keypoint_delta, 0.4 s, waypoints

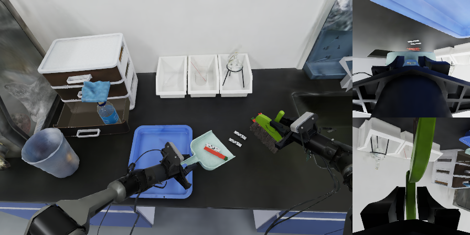R 296 638 424, -54 28 79, -80 12 -59, 16. L -13 724 322, 73 50 47, -54 -1 84, 26. Camera 852, -7 81 59, 100 9 0

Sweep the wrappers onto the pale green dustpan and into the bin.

R492503526492499494502499500 L457469477481495515460495564
